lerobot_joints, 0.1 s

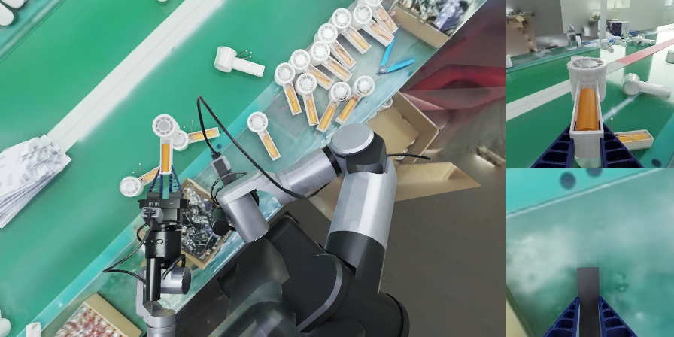R joints -31 -58 62 -130 -29 84 1, 250 -208 27, 28 -7 -96, -25 -97 0, 19. L joints -8 12 -40 -94 15 -1 98, 399 -111 154, 72 -70 -3, -70 -72 0, 23. Camera 213 -247 980, 4 -3 -100, -70 -72 0
{"right_j1.pos": -31.3, "right_j2.pos": -58.0, "right_j3.pos": 61.9, "right_j4.pos": -130.1, "right_j5.pos": -28.6, "right_j6.pos": 83.5, "right_j7.pos": 1.4, "right_grip.pos": 18, "left_j1.pos": -7.7, "left_j2.pos": 11.7, "left_j3.pos": -40.4, "left_j4.pos": -94.4, "left_j5.pos": 15.3, "left_j6.pos": -1.0, "left_j7.pos": 98.3, "left_grip.pos": 22}

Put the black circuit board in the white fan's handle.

{"right_j1.pos": -36.5, "right_j2.pos": -59.9, "right_j3.pos": 56.2, "right_j4.pos": -135.5, "right_j5.pos": -37.9, "right_j6.pos": 90.5, "right_j7.pos": 2.8, "right_grip.pos": 0, "left_j1.pos": -7.7, "left_j2.pos": 11.7, "left_j3.pos": -40.4, "left_j4.pos": -94.4, "left_j5.pos": 15.3, "left_j6.pos": -1.0, "left_j7.pos": 98.3, "left_grip.pos": 0}
